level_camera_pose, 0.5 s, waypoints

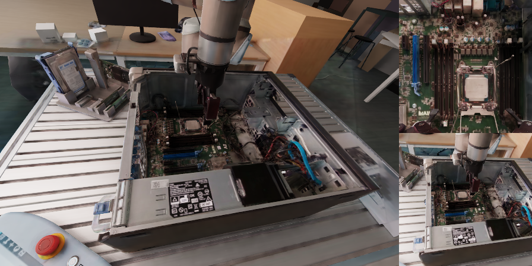R 51 320 362, 0 100 -1, -19 1 98, 87. Camera 410, 10 75 66, 99 -13 0
R513580341500600499481501598087

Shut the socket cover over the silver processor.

R518575339500600500482500598087
